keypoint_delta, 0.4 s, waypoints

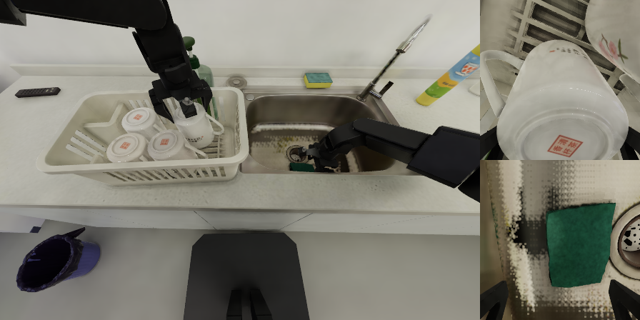R 297 552 291, -13 99 -5, 2 6 100, 82. L -142 297 325, 0 100 2, -90 1 -44, 90. Base. Camera 413, 0 86 51, 100 0 0

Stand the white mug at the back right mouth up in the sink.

R510454498452485502457492489 L500465497534497516459501480 B500500500
